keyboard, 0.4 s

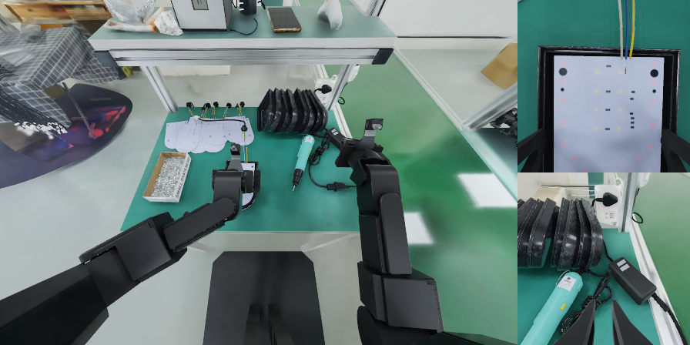R 266 388 333, 2 37 93, 100 0 -2, 14. L -66 496 257, 1 86 50, 100 0 -2, 97. Base. Camera 537, 0 87 50, 100 0 0

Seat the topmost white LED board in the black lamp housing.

L> d1 r1 s2 k1
